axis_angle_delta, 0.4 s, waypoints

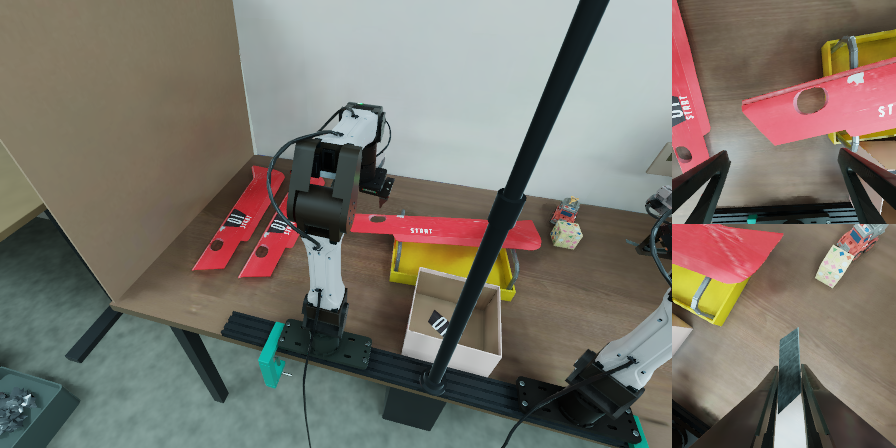R 287 -369 225, 42 27 -87, 53 -85 -1, 16. L 316 243 204, 22 1 -98, -7 -100 -2, 93. Camera -355 126 725, 72 20 -67, 27 -96 0

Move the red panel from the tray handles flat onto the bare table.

right position: 0.0 0.0 0.0; rotation: 0.60 -0.78 0.19 0.1; gripper: 0.0
left position: 2.0 1.4 -4.7; rotation: -0.23 0.08 0.97 9.9; gripper: 9.4
